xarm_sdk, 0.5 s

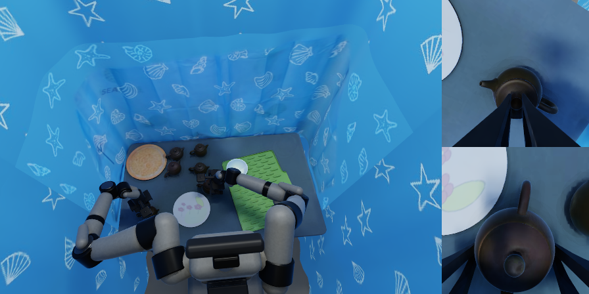R 397 41 28, -1 42 -91, 100 4 0, 83. L 279 350 70, -30 -17 -94, -52 86 1, 12. Camera -96 5 1268, 51 -2 -86, -7 -100 -2
right.set_servo_cartesian([397.1, 41.2, 27.6, 179.9, -24.6, 92.1])
right.set_gripper_position(784)
left.set_servo_cartesian([279.0, 350.0, 70.1, 179.4, -20.4, -148.7])
left.set_gripper_position(117)

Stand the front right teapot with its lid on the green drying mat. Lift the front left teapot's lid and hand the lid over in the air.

right.set_servo_cartesian([394.6, 41.6, 45.5, 180.1, -24.6, 92.0])
right.set_gripper_position(701)
left.set_servo_cartesian([281.3, 341.6, 95.1, 179.6, -21.6, -146.4])
left.set_gripper_position(0)
